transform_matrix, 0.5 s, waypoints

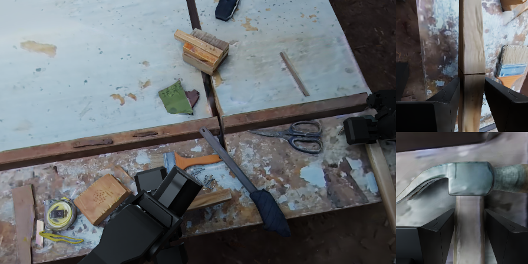R 436 -415 18, 17 1 -98, 0 -100 -1, 28. L 279 99 72, 30 -6 -95, 94 17 29, 22. Camera 161 42 748, 40 -3 -91, -8 -100 0
right matrix: 0.985 0.002 0.174 0.436 0.000 -1.000 0.010 -0.415 0.174 -0.010 -0.985 0.018; gripper: 0.028
left matrix: -0.148 0.942 0.302 0.279 0.983 0.173 -0.056 0.099 -0.105 0.289 -0.952 0.072; gripper: 0.022

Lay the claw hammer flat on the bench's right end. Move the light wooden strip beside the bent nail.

right matrix: 0.985 0.003 0.171 0.435 0.003 -1.000 0.003 -0.416 0.171 -0.002 -0.985 0.016; gripper: 0.000
left matrix: -0.138 0.944 0.298 0.275 0.985 0.163 -0.061 0.096 -0.106 0.285 -0.953 0.029; gripper: 0.000
